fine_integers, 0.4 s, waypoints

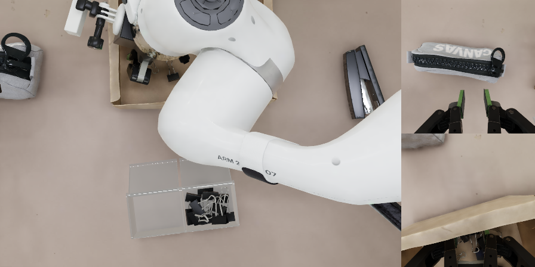R 528 82 17, 6 31 -95, 97 -22 -1, 37. L 444 295 132, 17 3 -98, 17 -99 0, 36. Camera 362 -8 805, 3 -1 -100, 0 -100 1
52842,8188,1700,-22813,-18162,-3568,3660,44441,29452,13178,-31011,-2643,-2776,3614

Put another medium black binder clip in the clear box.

52997,8261,1652,-22827,-18188,-3634,3600,44438,29465,13184,-31016,-2652,-2774,3681
